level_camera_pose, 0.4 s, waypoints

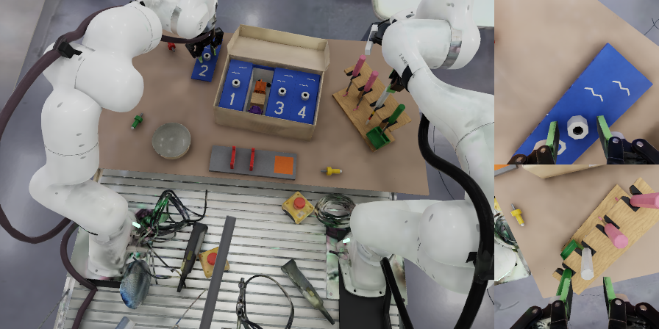R 419 894 607, -1 100 0, 28 0 96, 41. L -129 1139 883, 0 100 0, 83 0 56, 47. Camera 1162, 1 93 37, 100 -1 0
R605723402499600500528500596041 L468785471500600500583500556047

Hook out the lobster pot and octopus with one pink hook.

R605723402499600500528500596040 L468769471500600500583500556046
